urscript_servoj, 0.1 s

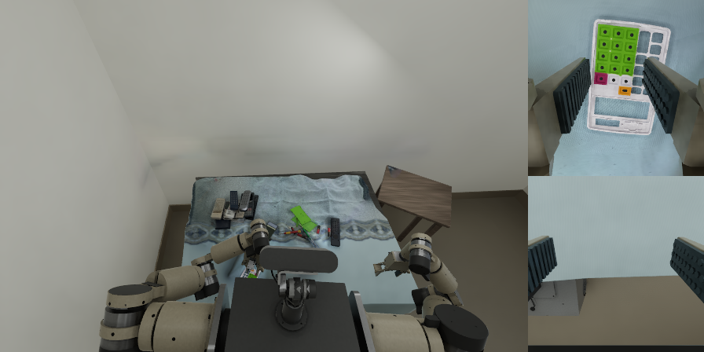R joints 157 -62 53 117 72 -133 -114, 290 -447 118, 0 -1 -100, 2 -100 1, 76. L joints -133 -117 153 -80 -29 122 117, 295 121 53, -19 7 -98, 27 96 1, 38. Camera -123 67 1183, 66 2 -75, 5 -100 2
servoj([2.7342, -1.0858, 0.9257, 2.0452, 1.2552, -2.3126, -1.9838]) # right
rq_move(0) # right
servoj([-2.3173, -2.0406, 2.6728, -1.3914, -0.5148, 2.1321, 2.0418]) # left
rq_move(128) # left

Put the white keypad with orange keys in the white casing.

servoj([-2.3548, -2.0380, 2.6564, -1.3891, -0.5445, 2.1285, 1.9124]) # left
rq_move(131) # left
